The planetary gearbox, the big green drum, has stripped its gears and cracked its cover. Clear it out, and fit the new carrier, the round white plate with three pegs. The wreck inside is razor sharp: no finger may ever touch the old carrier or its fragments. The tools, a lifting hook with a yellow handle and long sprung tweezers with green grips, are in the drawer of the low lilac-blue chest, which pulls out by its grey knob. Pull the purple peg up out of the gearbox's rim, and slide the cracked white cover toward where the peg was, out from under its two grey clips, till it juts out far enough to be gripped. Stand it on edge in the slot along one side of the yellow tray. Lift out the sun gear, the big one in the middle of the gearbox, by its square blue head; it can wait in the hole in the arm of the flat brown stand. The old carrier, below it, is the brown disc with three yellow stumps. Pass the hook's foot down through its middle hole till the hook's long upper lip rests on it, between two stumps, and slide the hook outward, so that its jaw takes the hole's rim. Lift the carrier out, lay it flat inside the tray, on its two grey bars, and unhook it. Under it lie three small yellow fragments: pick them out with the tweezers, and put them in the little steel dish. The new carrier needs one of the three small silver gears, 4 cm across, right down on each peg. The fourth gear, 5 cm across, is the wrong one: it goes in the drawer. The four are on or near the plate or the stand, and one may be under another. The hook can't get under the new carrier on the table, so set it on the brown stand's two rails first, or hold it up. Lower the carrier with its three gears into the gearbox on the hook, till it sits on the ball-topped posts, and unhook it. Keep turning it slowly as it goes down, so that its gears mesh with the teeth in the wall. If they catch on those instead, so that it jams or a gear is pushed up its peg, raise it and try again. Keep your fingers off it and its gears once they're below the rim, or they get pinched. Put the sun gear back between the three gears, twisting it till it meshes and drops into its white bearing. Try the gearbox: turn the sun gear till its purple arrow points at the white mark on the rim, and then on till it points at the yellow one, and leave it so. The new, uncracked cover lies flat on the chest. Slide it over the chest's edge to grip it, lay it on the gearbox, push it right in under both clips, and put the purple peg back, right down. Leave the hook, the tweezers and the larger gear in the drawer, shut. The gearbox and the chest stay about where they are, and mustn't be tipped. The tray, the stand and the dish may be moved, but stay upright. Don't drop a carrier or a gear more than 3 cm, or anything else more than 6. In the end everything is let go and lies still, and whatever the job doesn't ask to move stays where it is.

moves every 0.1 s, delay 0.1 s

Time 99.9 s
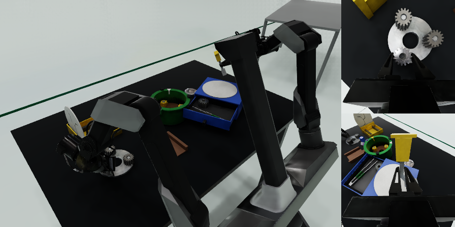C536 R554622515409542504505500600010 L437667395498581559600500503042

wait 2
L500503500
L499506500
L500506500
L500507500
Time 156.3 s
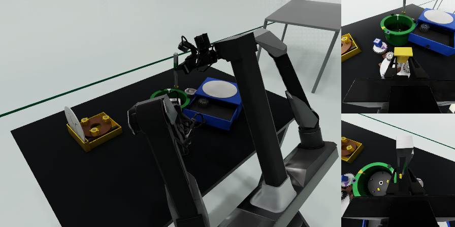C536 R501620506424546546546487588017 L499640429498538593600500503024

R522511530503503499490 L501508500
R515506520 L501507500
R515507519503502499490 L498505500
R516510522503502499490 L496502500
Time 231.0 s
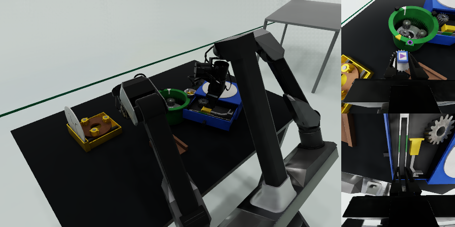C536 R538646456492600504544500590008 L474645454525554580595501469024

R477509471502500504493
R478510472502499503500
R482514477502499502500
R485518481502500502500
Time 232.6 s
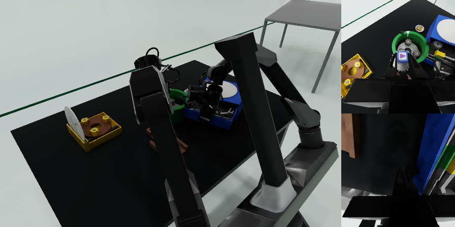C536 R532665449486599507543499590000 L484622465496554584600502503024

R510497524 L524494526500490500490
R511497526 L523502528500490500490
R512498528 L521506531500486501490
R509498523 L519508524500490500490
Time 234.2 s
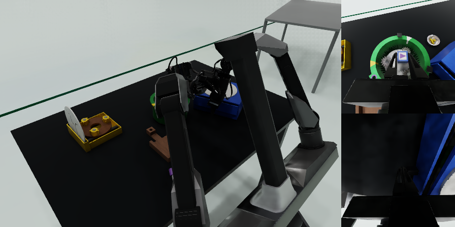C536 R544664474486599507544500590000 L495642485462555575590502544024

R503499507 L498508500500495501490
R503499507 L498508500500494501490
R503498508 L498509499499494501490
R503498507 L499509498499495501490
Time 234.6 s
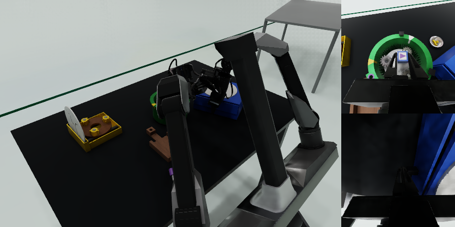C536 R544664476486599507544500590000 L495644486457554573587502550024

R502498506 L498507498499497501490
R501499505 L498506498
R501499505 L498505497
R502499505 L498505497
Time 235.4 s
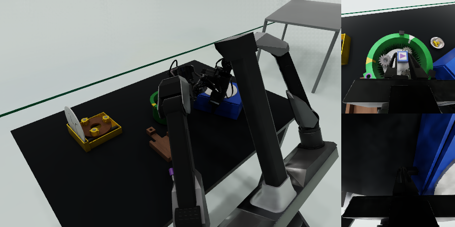C536 R544664476485599506544501590000 L495645486456553573586501551024

R501499505 L498503498
R501499504 L498503498
R502500504 L497502498
R502500504 L497502499
R502499504 L498502499
R501499504 L498502499
R501499504 L497501499
R502500504 L498501499
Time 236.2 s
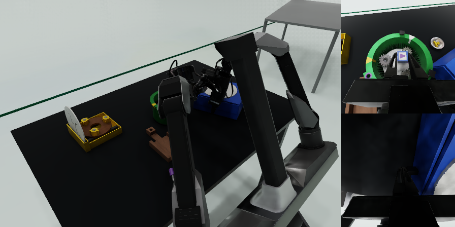C536 R544664476485599506543501590000 L495645486455553572585501552024

R502500504 L498501499
R501499504 L498501499
R501499504 L498502499
R501500504 L498502499
R502500504 L498502499
R500492501 L498501499
R498485498 L498502499
R498473497 L498502499
R497465496 L498502499
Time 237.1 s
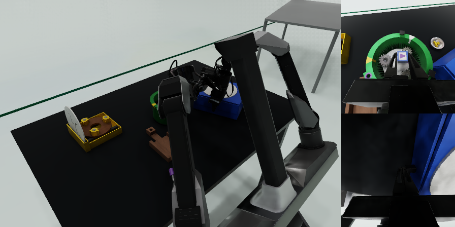C536 R545660477487599509544498590000 L495645486455553572585501552024

R498464499499499503500 L498501499
R498468501498498504500 L498501499
R503475510498498504500 L498502499
R507481520498498505500 L498502499
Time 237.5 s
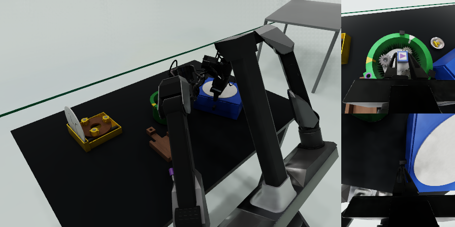C536 R546648481485598511544497590000 L495645486455553572585501552024

R507486518498499505500 L498502499
R507487518499500505500 L498501499
R508489522499499505500 L498501499
R509489526500499506500 L498502499
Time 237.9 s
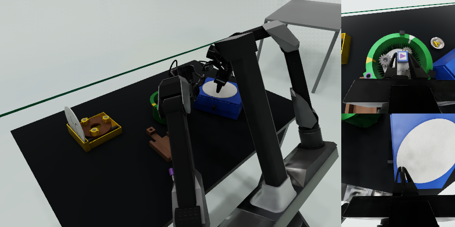C536 R551643492481598512544497590000 L495645486455553572585501552024

R509489527500499506500 L498502499
R509489527500499506500 L498502499
R509491527500500506500 L498502499
R509493527500500506500 L498502499
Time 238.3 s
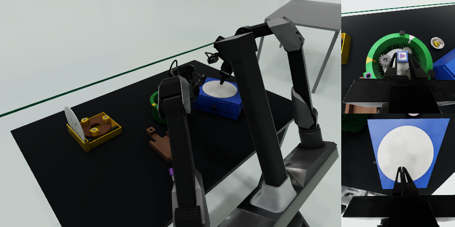C536 R557639505476596515545498589000 L495645486455553572585501552024

R509494528501499506500 L498502499
R509494529501499507500 L498501499
R509497529501499507500 L496502498498500501490
R509501528501499506500 L494504496497500501490
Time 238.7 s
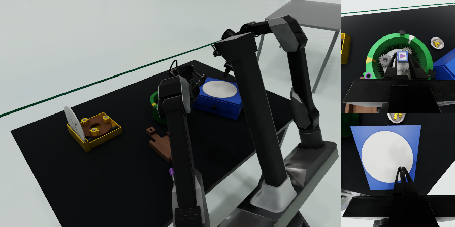C536 R563636518469593519545497589000 L495645486456553572585501552024

R507503524500499505500 L493505495496499501490
R501505513498499504500 L492504496497499501490
R498509509498498503500 L491501499
R498512509499497504500 L491503499
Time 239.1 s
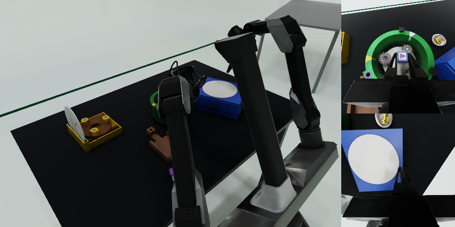C536 R567637526466592521545496589000 L496647485457555571586502551024

R499513508498498504500 L491504499
R497515501497498502500 L491505498
R494515498497498502500 L491505498
R493514496497498502500 L491506499
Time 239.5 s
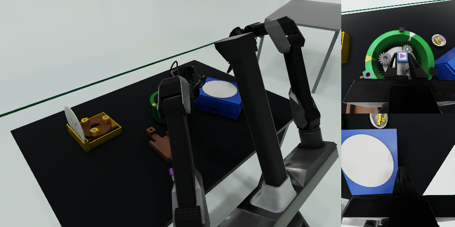C536 R568640530464591522546496589000 L496647485456555571586502551024

R493512495497498502500 L491506499
R492512495497498502500 L490506498
R492512495497498502500 L490507498
R492512495497498502500 L490507499
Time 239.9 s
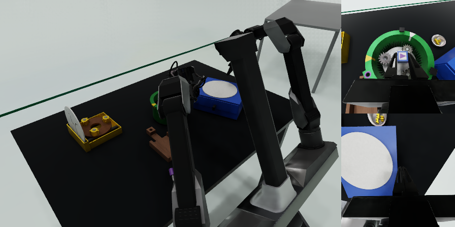C536 R569643530464591522546496589000 L496647485456554572586501551024

R492509494497498502500 L490507499
R492506494497498502500 L491507498
R492504495498498502500 L491507498
R492504495498498502500 L491507499
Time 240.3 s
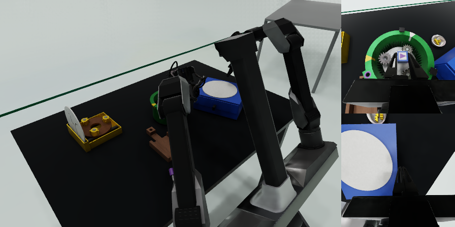C536 R569644530465591522546496589000 L496647485456554572586501551024

R492503494497498502500 L490507498
R491503494497497502500 L490507498
R494503496498498502500 L491507498
R497502498 L491507498
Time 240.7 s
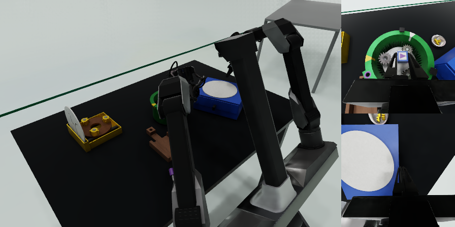C536 R567645529463591520544498590000 L496647485456554572586501551024

R498501499 L491507498
L491507498
L491507499
L491507498
L490507498
L491505499499500501490
L491503499499502501490
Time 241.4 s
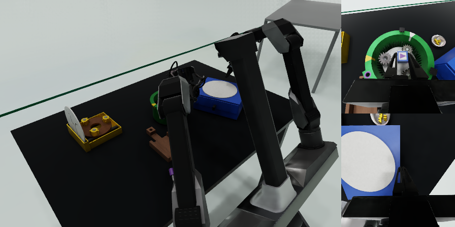C536 R567645529463591520544499590000 L496647485457554572586501551024

L492501499499503502490
L492499499499503502490
L492497500500503501490
L493497500500504501490
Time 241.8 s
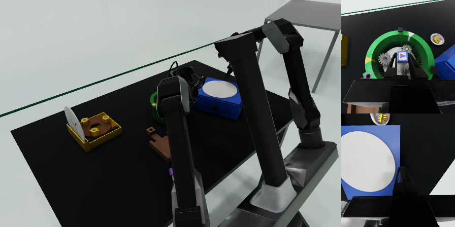C536 R567645529463591520544499590000 L496647485460555574589502546024

L493495500501504501490
L493493501501503501490
L493493501
L492493501
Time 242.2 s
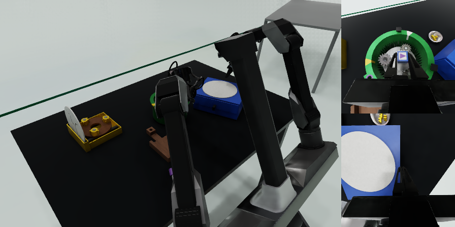C536 R567645529463591520544499590000 L496647485464555575591503541024

L492494501
L492493501
L492493501
L492493502
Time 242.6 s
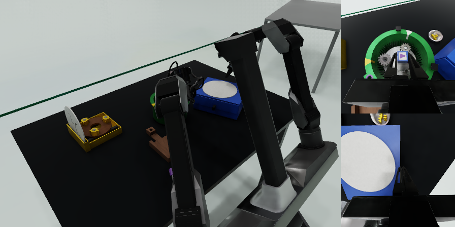C536 R567645529463591520544499590000 L496647485465556575591503541024

L492493501
L492494501
L492493501
L492493501
L492493501
L492493501
L492493501
L492492501
L492490501
L492489501
L492488501503499500490
L492487501503499500490
L493487501
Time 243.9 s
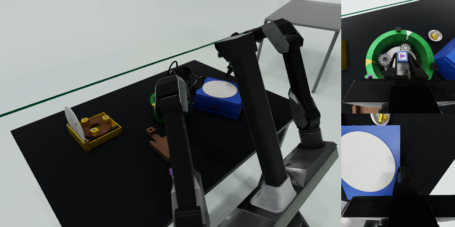C536 R567645529463591520544499590000 L496646484465556575592503540024

L493489501
L494490502502498501490
L495492502
L496493502
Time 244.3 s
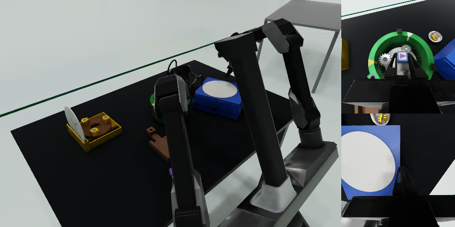C536 R567645529463591520544499590000 L495645484464556575591504541024

L497494502
L497494502
L497494502
L498495501
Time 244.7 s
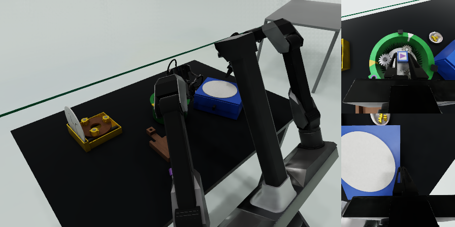C536 R567645529463591520544499590000 L494644485464555575591503541024

L499497500
hold
hold
L502501500
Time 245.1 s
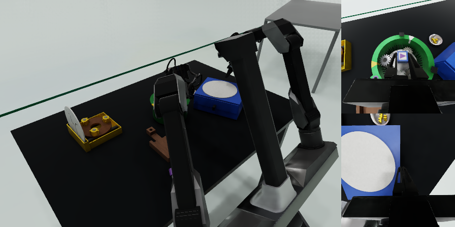C536 R567645529463591520544499590000 L494643485463554576590503543024

L502501500
L502501500
L502501500
L502501500
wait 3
L501500500501498499490
L501500500501495499490
L501500500500493500490
L501501501500493500490
L501501501500494500490
L501501500500494500490
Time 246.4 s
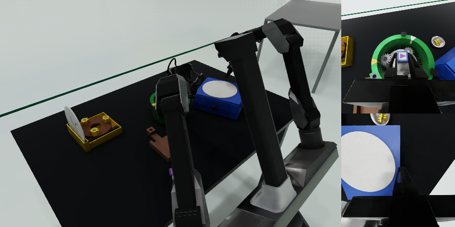C536 R567645529463591520544499590000 L493643485456554572586503551024

L501500500500496500490
hold
hold
hold
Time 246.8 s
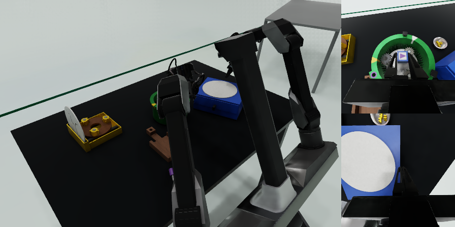C536 R567645529463591520544499590000 L493644484454554570585504553024

hold
hold
hold
hold
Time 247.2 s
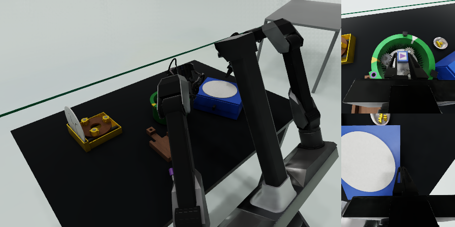C536 R567645529463591520544499590000 L493644484453554570584504554024

L502501501501499499490
L503503502
L503506502
L503508502
L503509501
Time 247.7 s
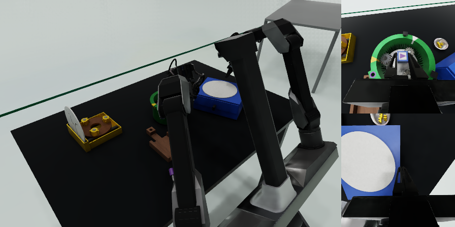C536 R567645529463591520544499590000 L493644485452554569583503555024

L502509501
L502507501
L501505501
L501504500
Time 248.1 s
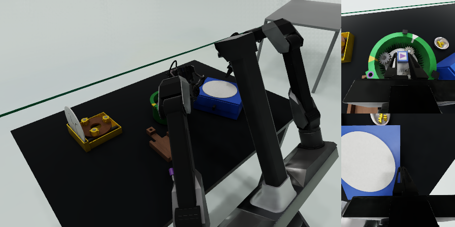C536 R567645529463591520544499590000 L494646485452554570583503555024

L501504500
L501503501
L500502501
L501502500
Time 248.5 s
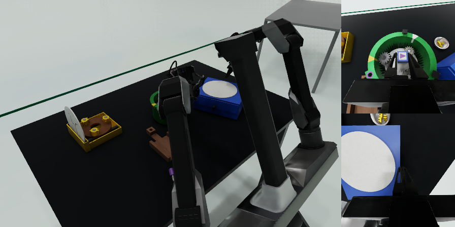C536 R567645529463591520544499590000 L494646485453554570584503555024

hold
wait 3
L500500500501497500490
L499501500501494500490
L500502500500493500490
